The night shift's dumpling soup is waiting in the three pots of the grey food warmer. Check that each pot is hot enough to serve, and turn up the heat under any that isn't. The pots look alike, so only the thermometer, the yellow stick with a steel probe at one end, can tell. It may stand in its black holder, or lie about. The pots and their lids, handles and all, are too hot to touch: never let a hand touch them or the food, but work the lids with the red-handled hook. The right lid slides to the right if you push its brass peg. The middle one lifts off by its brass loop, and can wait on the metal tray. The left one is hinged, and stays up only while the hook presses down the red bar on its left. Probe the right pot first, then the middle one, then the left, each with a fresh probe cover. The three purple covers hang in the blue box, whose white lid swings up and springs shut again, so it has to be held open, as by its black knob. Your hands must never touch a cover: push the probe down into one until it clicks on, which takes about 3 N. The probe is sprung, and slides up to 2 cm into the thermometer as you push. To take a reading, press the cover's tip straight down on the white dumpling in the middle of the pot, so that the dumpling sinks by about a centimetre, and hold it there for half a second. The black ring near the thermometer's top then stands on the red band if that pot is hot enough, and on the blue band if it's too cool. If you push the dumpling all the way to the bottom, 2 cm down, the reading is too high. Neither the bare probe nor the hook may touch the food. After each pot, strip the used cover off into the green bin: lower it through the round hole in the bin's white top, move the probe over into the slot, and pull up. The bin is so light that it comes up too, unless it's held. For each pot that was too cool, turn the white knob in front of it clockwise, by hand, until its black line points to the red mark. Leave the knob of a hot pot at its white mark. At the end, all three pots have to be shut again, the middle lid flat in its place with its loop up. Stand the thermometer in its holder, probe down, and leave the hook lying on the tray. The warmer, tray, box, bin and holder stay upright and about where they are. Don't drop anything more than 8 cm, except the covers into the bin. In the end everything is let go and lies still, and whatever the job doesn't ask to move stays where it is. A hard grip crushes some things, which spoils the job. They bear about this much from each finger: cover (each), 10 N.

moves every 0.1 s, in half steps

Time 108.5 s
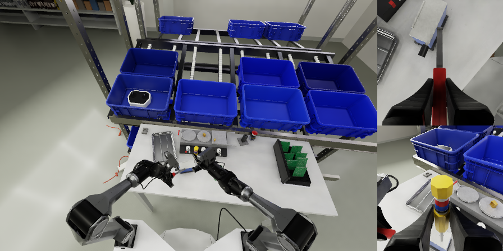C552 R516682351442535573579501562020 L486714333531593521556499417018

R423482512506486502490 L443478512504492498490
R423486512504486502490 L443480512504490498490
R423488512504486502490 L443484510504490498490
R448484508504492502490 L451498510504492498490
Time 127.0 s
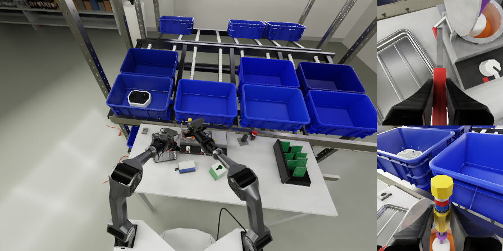C552 R510696408456532584589500546020 L486725388521584550592501460018

R500542500
R500536500
R500534500494502498490
R500534500494502498490
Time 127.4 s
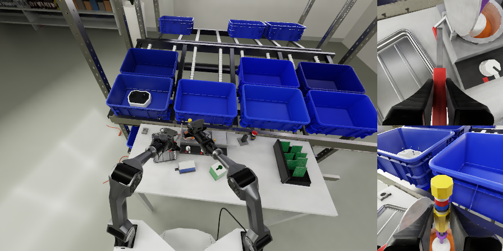C552 R510697408456531584589500546020 L486725388521584550592501460018

R500534500494500498490
R498532498494500498490
R498532498494500498490
R500528498
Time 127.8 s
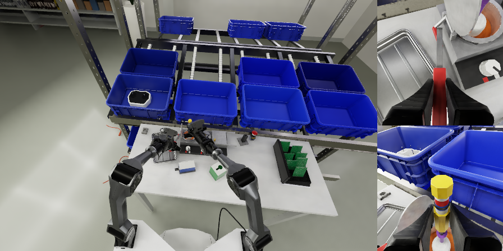C552 R510698409456532584589501546020 L486725388521584550592501460018

R500522498
R500518498
R500514498
R500512498
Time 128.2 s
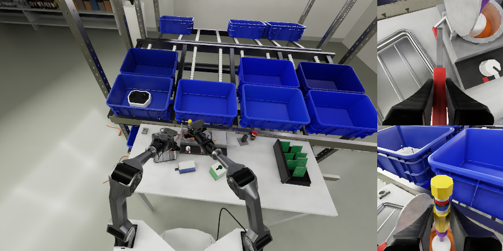C552 R510699409456532584589501546020 L486725388521584550592501460018

R500510498
R500508498
R500506498
R500506498
R500506498
R500504498
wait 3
R500508500
R500512500
